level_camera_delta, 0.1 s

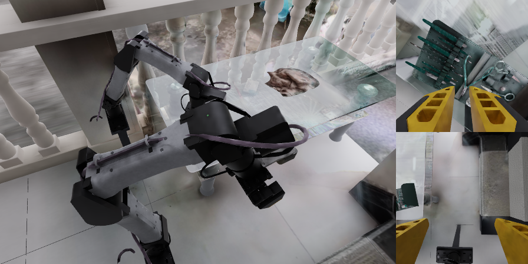R 136 484 279, 44 87 21, 42 0 -91, 94. L 2 725 668, 3 98 18, 94 4 -34, 19. Camera 791, 0 76 65, 100 0 0

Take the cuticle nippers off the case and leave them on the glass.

L506499494499499498499
